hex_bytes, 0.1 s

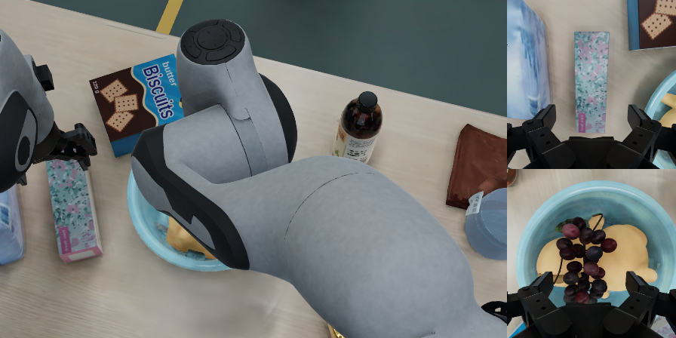R -46 898 409, -1 100 0, -42 0 -91, 85. L -300 890 401, 0 100 0, 96 0 27, 85. Camera 1037, 0 91 41, 100 0 0

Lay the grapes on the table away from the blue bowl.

7DB7F78077FD8067E0000800800800800800800000
